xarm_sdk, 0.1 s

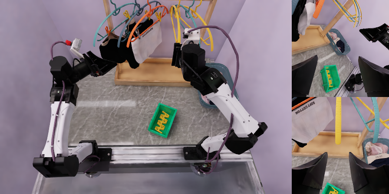R 342 -149 448, 98 -1 -20, -1 -100 2, 46. L 294 167 440, 68 -74 2, -56 -50 66, 86. Camera -192 22 954, 52 -2 -85, -2 -100 1
right.set_servo_cartesian([341.8, -148.7, 448.1, 174.0, -78.3, 5.6])
right.set_gripper_position(456)
left.set_servo_cartesian([293.6, 167.5, 440.4, 88.3, -48.7, 43.8])
left.set_gripper_position(850)

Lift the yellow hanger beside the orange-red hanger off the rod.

right.set_servo_cartesian([342.0, -148.8, 453.0, 175.4, -79.3, 4.0])
right.set_gripper_position(444)
